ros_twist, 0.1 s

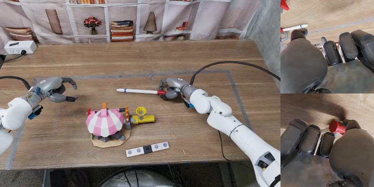R 625 -154 12, 8 48 -88, -99 16 -1, 22, tips -46 -148 232, -45 -178 232, -14 -138 140, 5 -143 133, 21 -150 124. L 565 233 134, 9 -49 -87, 98 19 0, 41, tips -69 143 222, -68 193 222, -32 150 130, -10 154 129, 2 168 110. Camera 34 -9 875, 57 -4 -82, -7 -100 0

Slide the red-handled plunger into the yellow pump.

right_twist: {linear: {x: -0.013, y: 0.006, z: -0.017}, angular: {x: 0.00, y: 0.00, z: 0.00}}
right_gripper: {position: 0.008}
right_thumb: {thumb_x: 0.000, thumb_y: 0.000, thumb_z: 0.000}
right_index: {index_x: 0.000, index_y: 0.000, index_z: 0.000}
right_middle: {middle_x: 0.000, middle_y: 0.000, middle_z: 0.000}
right_ring: {ring_x: 0.000, ring_y: 0.000, ring_z: 0.000}
right_little: {little_x: 0.000, little_y: 0.000, little_z: 0.000}
left_twist: {linear: {x: 0.000, y: 0.000, z: 0.000}, angular: {x: 0.00, y: 0.00, z: 0.00}}
left_gripper: {position: 0.043}
left_thumb: {thumb_x: 0.000, thumb_y: 0.000, thumb_z: 0.000}
left_index: {index_x: 0.000, index_y: 0.000, index_z: 0.000}
left_middle: {middle_x: 0.000, middle_y: 0.000, middle_z: 0.000}
left_ring: {ring_x: 0.000, ring_y: 0.000, ring_z: 0.000}
left_little: {little_x: 0.000, little_y: 0.000, little_z: 0.000}
